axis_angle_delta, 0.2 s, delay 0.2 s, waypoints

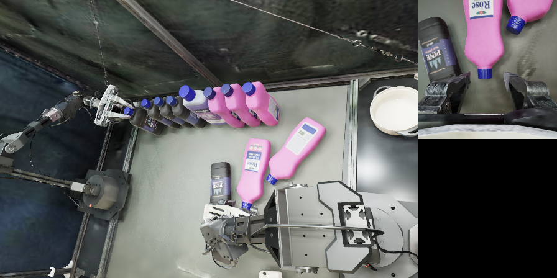R 24 -157 68, 32 13 -94, -11 -98 -18, 54. L 286 265 195, -14 -92 -38, -99 14 1, 26. Camera 0 -500 823, 24 54 -81, 16 -84 -51

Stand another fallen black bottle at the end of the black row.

right position: -0.4 0.6 -0.4; rotation: -0.34 -0.77 0.53 1.2; gripper: 5.4
left position: 1.6 -0.2 0.7; rotation: -0.42 -0.13 0.90 4.2; gripper: 0.0
